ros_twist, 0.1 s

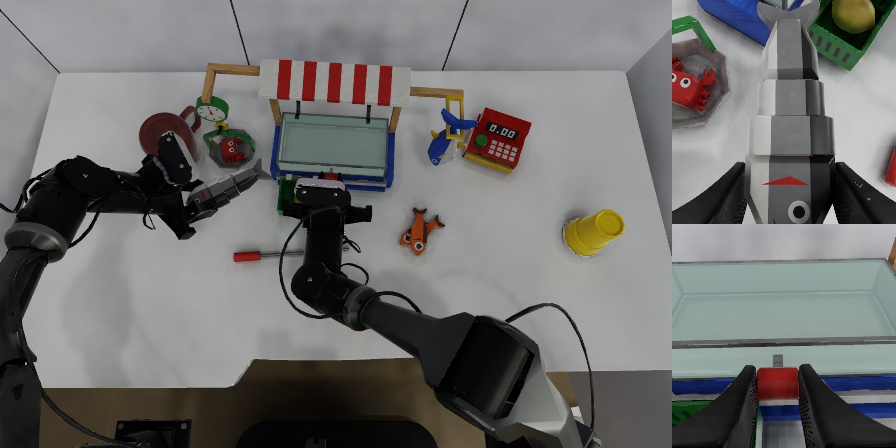R 432 5 72, 92 -8 -37, -9 -100 -1, 22. L 393 217 92, 27 -46 -85, -88 -48 -1, 46. Camera 127 2 757, 31 -1 -95, -2 -100 0

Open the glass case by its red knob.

right_twist: {linear: {x: 0.002, y: -0.006, z: 0.063}, angular: {x: 0.00, y: -0.10, z: -0.01}}
right_gripper: {position: 0.016}
left_twist: {linear: {x: 0.000, y: 0.000, z: 0.000}, angular: {x: 0.00, y: 0.00, z: 0.00}}
left_gripper: {position: 0.035}
